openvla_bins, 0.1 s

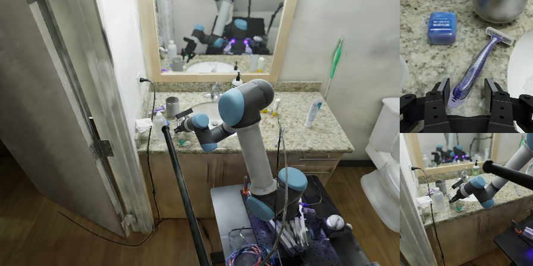R -114 -26 1476, -42 12 90, 80 -41 43, 39. Camera 1015, 1 -73 -69

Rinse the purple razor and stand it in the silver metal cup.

130 128 128 128 128 128 116
